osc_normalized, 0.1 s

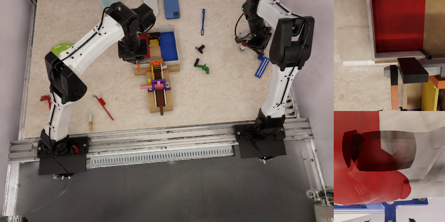R 355 -466 41, -24 -43 -87, 82 -57 5, 34. L 296 77 132, -3 -1 -100, 3 -100 1, 18. Camera -143 -11 912, 28 -2 -96, -8 -100 0

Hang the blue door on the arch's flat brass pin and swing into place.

[0.000, 0.000, 0.000, 0.000, 0.000, 0.000, 0.29, 0.000, 0.000, 0.000, 0.000, 0.000, 0.000, 0.62]
